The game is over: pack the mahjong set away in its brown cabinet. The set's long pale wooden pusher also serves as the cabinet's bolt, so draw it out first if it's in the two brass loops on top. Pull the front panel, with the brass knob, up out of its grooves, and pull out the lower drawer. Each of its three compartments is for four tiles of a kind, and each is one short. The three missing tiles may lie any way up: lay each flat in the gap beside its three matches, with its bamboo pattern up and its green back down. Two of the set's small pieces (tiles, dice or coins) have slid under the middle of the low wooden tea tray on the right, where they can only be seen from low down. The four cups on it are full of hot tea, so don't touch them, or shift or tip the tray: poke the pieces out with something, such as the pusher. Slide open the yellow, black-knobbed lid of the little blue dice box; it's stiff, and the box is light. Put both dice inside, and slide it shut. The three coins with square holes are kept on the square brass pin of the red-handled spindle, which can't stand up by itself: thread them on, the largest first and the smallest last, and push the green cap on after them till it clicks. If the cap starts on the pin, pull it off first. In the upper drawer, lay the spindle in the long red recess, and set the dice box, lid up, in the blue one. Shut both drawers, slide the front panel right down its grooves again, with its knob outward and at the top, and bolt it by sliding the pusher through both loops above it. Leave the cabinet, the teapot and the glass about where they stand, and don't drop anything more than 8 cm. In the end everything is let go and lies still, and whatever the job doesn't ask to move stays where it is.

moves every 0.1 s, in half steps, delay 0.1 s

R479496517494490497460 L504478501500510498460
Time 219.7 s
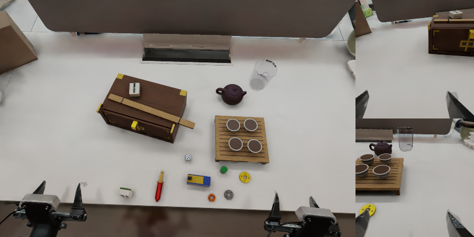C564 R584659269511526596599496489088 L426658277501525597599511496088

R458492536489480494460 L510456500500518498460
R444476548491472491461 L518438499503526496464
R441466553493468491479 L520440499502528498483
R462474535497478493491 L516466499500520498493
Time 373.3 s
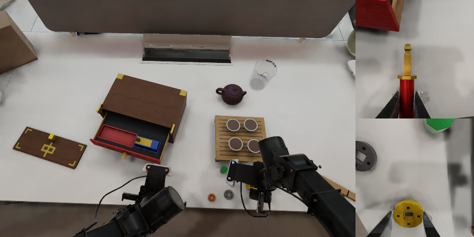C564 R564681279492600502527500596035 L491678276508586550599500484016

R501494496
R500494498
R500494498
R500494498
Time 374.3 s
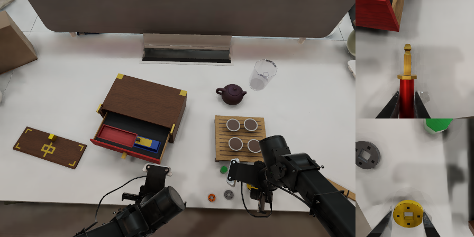C564 R564680279491600502527500596035 L490678275508586550599500483016

R468456499503494521490 L476496472513534484490
R466458497501492520490 L486492475515538480490
R464458494501492520490 L497482481515538480490
R462456496503492521490 L508474485515540480490
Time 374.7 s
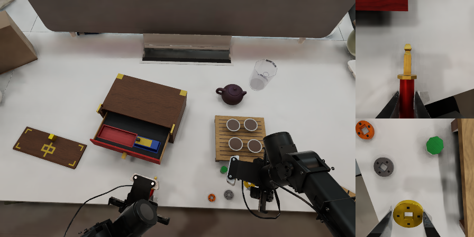C564 R559672280481598504524501597035 L484678270525581553593494465016

R460456496503492523490 L519468493515540480490
R460458498501492522490 L523468496513540480490
R460460496501492522490 L529464498515540480490
R460462496503492521490 L533462497515542480490
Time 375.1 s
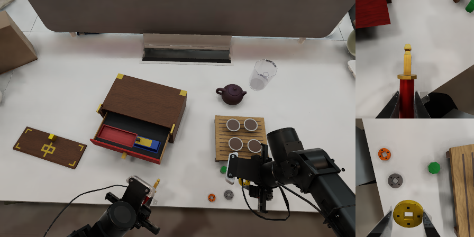C564 R553663280469595505520502598035 L485673269546572552582488445016

R458462495503492523490 L536458500515542480490
R458460497503492523490 L538454500515542480490
R456460497503492523490 L540450500517542480490
R456460497503492523490 L542446501518542478490
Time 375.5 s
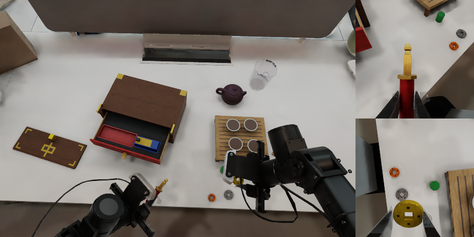C564 R547656279457590505516502599035 L489667270563563545567486427016

R456460497501492522490 L542446501518542476490
R456460497501492522490 L540452500518542478490
R456462495503492523490 L538454500518544478490
R458466495503492523490 L536456500518544478490
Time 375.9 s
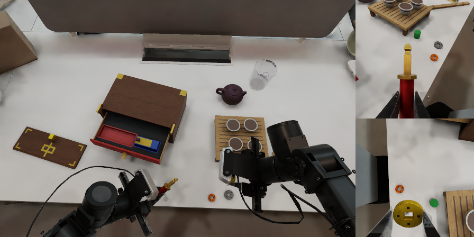C564 R539649279447584505511501599035 L495660272578552534547487413016

R458464497503494523490 L540458502518544476490
R455464501503494523490 L543458507520544477490
R453466501503494521490 L541466509520540479490
R457470501501494518490 L535474508517536480490
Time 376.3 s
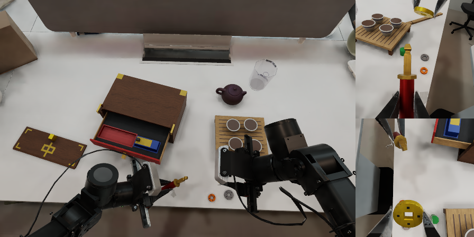C564 R533643279437578504507501600035 L502655275589540519525491404016

R464476500501496516490 L530480505513530484490
R475484502500498512490 L520482499510522487490
R478488501500498510490 L516482499508520487490
R478488501500498510490 L516486499508520489490
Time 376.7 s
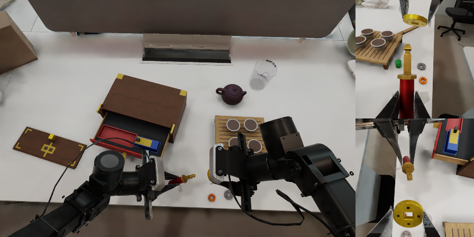C564 R528640279432574503505500600035 L506653277594534510512495401016

R478486501500496512490 L516486499508518489490
R478486501500496512490 L514486498508518489490
R478486501500496512490 L514486498508518489490
R477488503500498510490 L512488498508520489490
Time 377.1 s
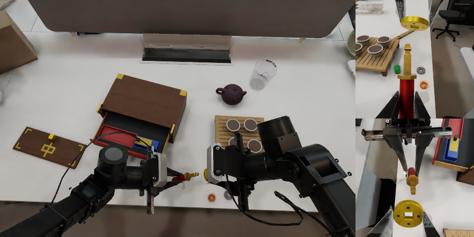C564 R525638278429571502504500600035 L508653279595530504505497400016

R481490503501498508490 L511488496506516491490
R488494502501498506490 L505488493503512492490
R492496501501498506490 L504488490503510494490
R492496501499498506490 L502488488503508494490
